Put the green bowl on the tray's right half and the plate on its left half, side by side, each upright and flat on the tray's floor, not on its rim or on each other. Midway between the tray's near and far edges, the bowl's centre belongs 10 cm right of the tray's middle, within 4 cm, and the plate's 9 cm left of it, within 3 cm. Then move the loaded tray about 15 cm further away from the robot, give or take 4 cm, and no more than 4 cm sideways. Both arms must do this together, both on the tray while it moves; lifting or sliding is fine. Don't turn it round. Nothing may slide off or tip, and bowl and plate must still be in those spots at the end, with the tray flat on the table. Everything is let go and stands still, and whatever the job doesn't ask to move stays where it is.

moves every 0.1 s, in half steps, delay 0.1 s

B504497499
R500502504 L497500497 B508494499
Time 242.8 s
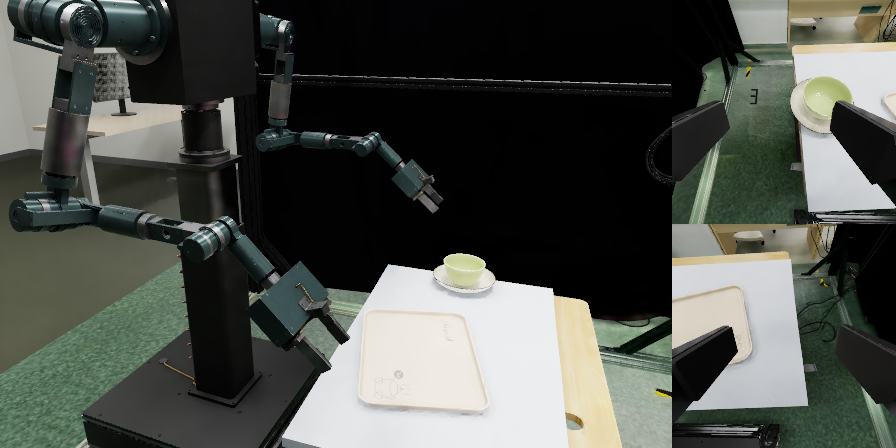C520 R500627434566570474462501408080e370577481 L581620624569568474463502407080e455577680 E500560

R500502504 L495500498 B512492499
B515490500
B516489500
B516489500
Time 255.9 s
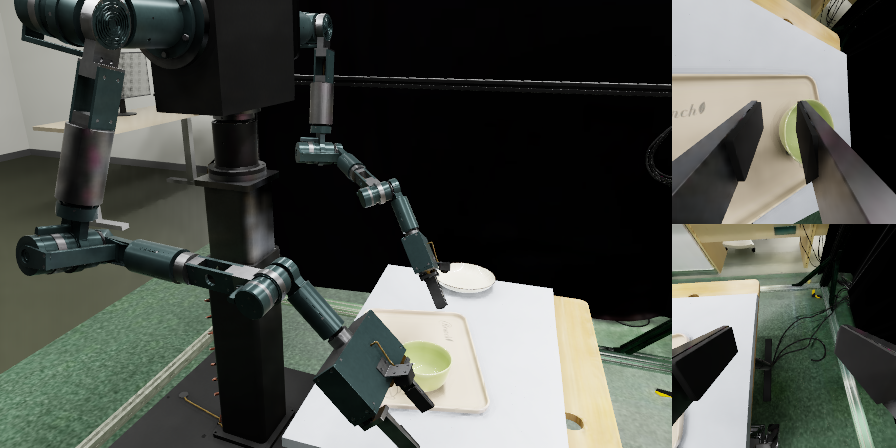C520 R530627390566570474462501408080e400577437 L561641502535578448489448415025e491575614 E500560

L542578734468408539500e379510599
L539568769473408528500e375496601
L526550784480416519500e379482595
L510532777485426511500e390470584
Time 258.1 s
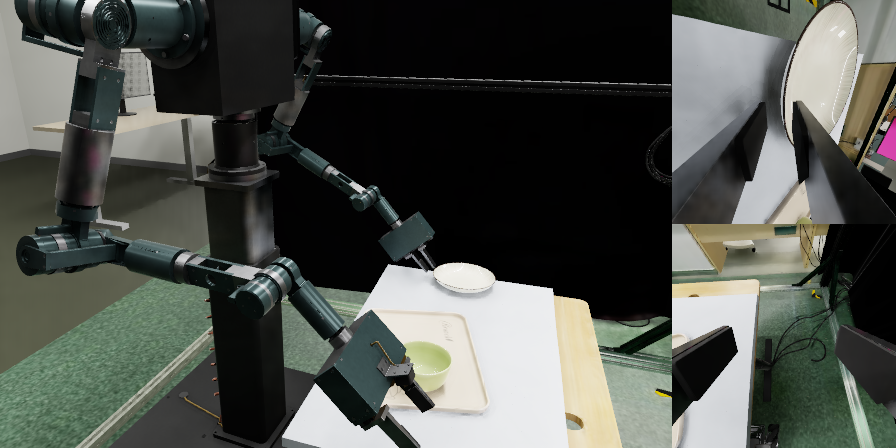C520 R530627390566570474462501408080e400577437 L574663597561575474569434471019e456573643 E500560

L517518493
L513514495
L509510496
L506506498500500500481
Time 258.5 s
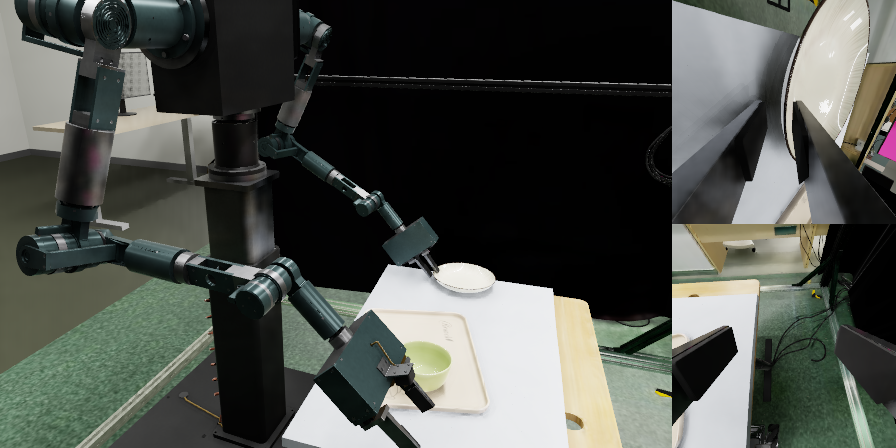C520 R530627390566570474462501408080e400577437 L577666596561575474569434471019e459574641 E500560

L502502499500500500481
L500500500500500500495
L500500500500500500495
L500502500500500500495
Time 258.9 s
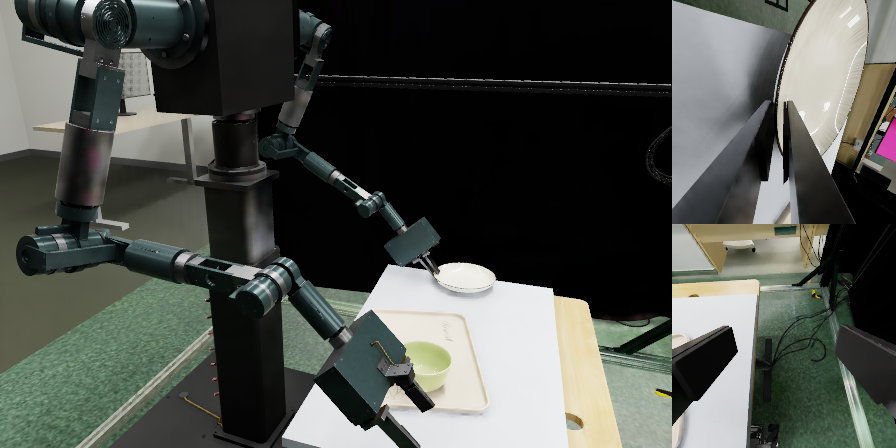C520 R530627390566570474462501408080e400577437 L578666595562574474568433471006e460574641 E500560

L500478500
L499456498
L493436488
L486422477
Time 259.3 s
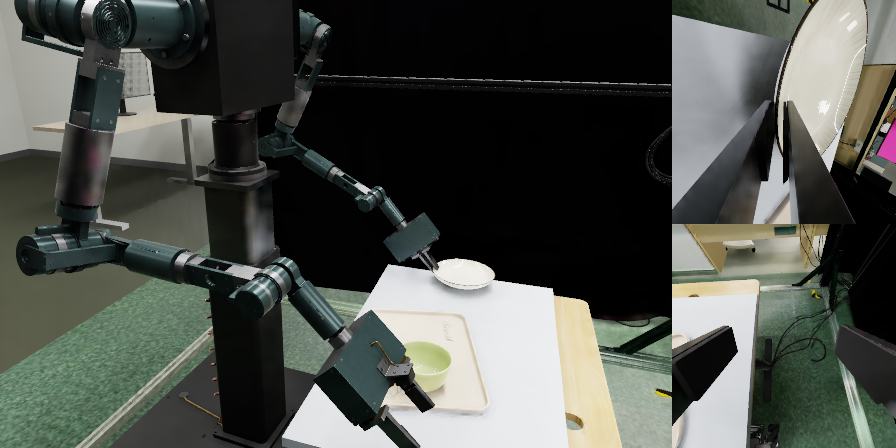C520 R530627390566570474462501408080e400577437 L576659595561575475570434471006e457573642 E500560

L482426473
L479434470
L486466482
L498492494
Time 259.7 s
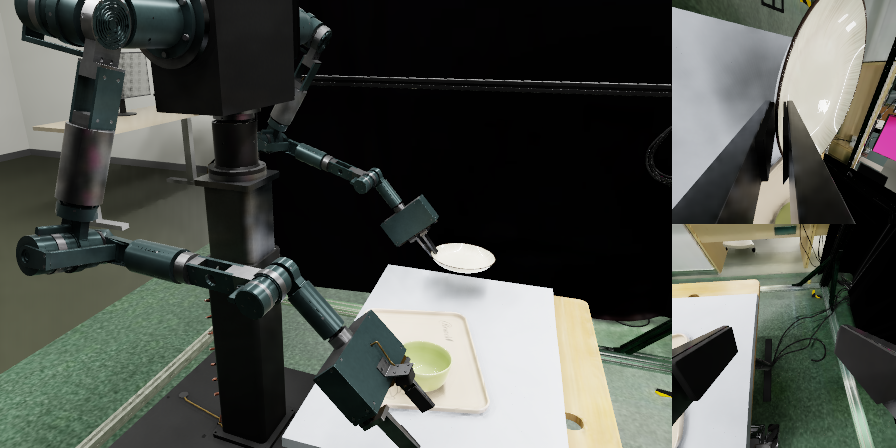C520 R530627390566570474462501408080e400577437 L574645589561575474569433471006e452572641 E500560

hold
hold
hold
hold
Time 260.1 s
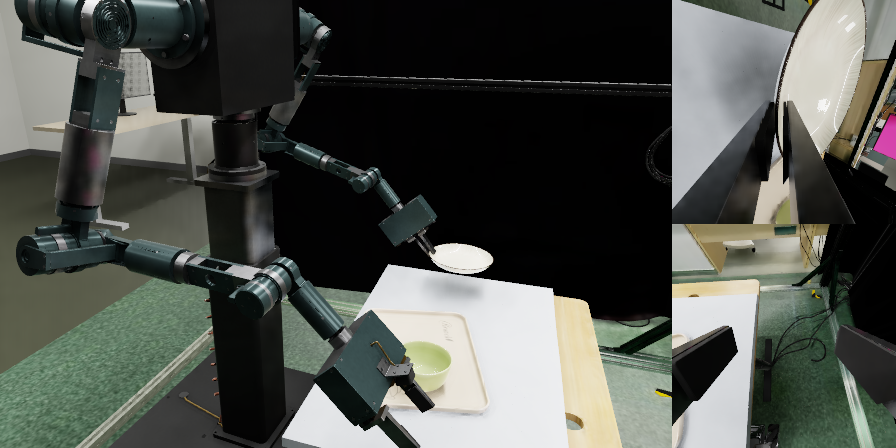C520 R530627390566570474462501408080e400577437 L572646589561575474570434471006e452572641 E500560

L492506471500508500495e505502496
L467520397498530501495e519508499
L430532323496554502495e538512504
L394536293496568500495e550514506
L372534304496570500495e550512506
